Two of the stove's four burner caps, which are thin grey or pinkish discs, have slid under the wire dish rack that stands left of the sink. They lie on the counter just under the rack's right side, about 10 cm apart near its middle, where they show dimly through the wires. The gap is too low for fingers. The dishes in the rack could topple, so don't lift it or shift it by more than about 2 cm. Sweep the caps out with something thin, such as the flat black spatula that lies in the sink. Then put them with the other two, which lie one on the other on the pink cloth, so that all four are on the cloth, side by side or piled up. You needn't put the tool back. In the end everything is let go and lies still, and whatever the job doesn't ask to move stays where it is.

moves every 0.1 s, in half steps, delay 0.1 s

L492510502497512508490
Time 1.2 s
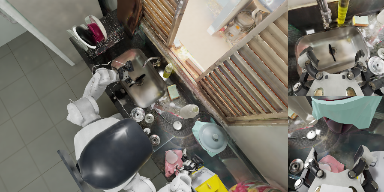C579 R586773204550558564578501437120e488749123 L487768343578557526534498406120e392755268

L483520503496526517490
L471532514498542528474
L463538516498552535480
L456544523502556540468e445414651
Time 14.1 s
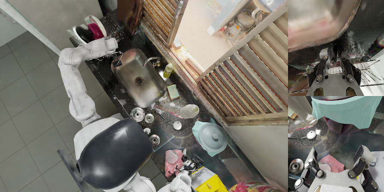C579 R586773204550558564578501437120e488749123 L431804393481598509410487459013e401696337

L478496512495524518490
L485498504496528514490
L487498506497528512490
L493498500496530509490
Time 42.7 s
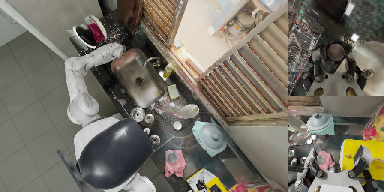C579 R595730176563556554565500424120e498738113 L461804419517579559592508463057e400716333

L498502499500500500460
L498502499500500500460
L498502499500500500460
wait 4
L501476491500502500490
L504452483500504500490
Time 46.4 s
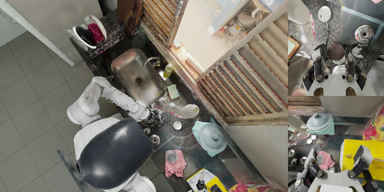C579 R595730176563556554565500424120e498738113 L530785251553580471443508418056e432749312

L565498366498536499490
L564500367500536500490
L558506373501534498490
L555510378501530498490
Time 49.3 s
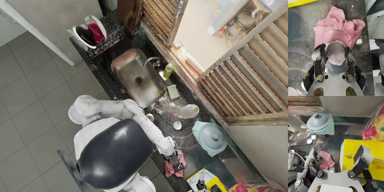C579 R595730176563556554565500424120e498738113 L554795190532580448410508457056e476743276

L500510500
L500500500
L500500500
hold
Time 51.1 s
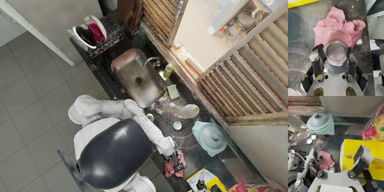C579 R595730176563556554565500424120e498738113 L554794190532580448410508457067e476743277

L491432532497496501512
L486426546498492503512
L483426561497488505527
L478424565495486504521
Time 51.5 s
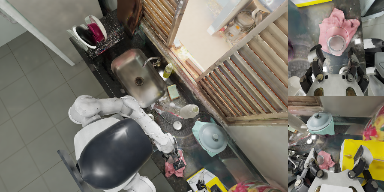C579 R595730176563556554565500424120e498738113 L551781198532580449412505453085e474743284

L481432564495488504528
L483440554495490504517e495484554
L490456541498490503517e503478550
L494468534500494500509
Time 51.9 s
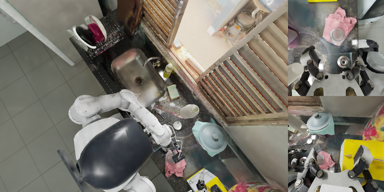C579 R595730176563556554565500424120e498738113 L547770209534579449417500445114e472743292

L494484516500498500505
L500492507
hold
hold
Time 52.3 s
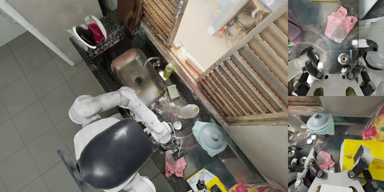C579 R595730176563556554565500424120e498738113 L546768211534579450417500444119e472742295

hold
hold
hold
hold
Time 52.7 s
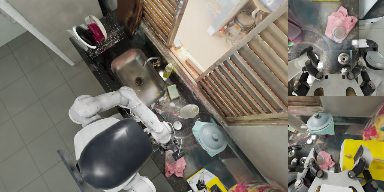C579 R595730176563556554565500424120e498738113 L546768211534579450417500444119e472741295

hold
hold
hold
hold
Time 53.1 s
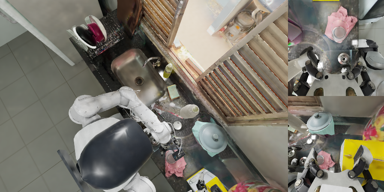C579 R595730176563556554565500424120e498738113 L546768211534579450417500444119e472741295

hold
hold
hold
hold
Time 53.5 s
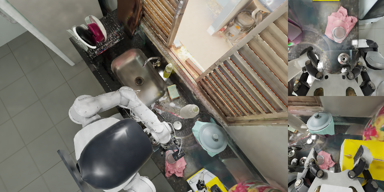C579 R595730176563556554565500424120e498738113 L546768211534579450417500444119e472741295

done
